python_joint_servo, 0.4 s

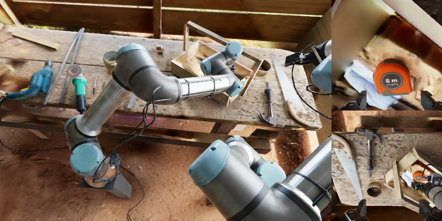R joints 45 -126 109 -96 -69 -41, 381 -423 431, 50 0 -86, 0 100 -1, 88. L joints 32 -44 67 -126 -72 -55, 623 -219 86, 37 -2 -93, 1 100 -2, 88. Camera -180 44 963, 50 3 -86, 9 -100 2
right.servo_j([0.778, -2.201, 1.909, -1.671, -1.210, -0.722])
right.gripper.move(0.088)
left.servo_j([0.565, -0.769, 1.161, -2.194, -1.265, -0.953])
left.gripper.move(0.088)

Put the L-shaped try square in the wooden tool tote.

left.servo_j([0.598, -0.828, 1.207, -2.276, -1.371, -0.589])
